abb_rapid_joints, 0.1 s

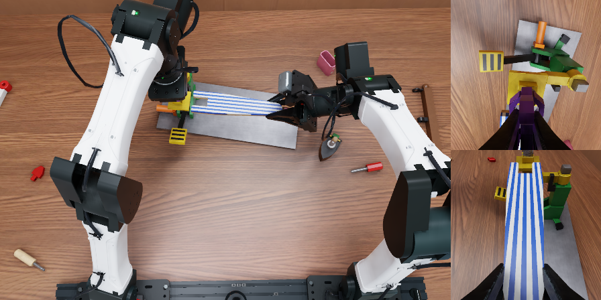R joints 5 104 76 -42 -58 -69, 373 -79 168, 11 86 -50, 99 -12 2, 30. L joints -18 121 131 -93 0 -108, 398 125 215, 10 -3 -99, 99 0 10, 9. Camera 27 32 912, 33 -1 -95, -2 -100 0
T_ROB_R: MoveAbsJ [4.9,103.9,75.7,-42.1,-58.4,-68.7], vmax, fine, tool0;
T_ROB_R: g_MoveTo 30.1;
T_ROB_L: MoveAbsJ [-18.4,121.4,130.8,-93.0,-0.2,-108.1], vmax, fine, tool0;
T_ROB_L: g_MoveTo 8.7;

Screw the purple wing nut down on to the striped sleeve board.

T_ROB_R: g_MoveTo 0.0;
T_ROB_L: MoveAbsJ [-18.6,120.6,127.6,-90.6,-0.5,-108.3], vmax, fine, tool0;
T_ROB_L: g_MoveTo 0.0;
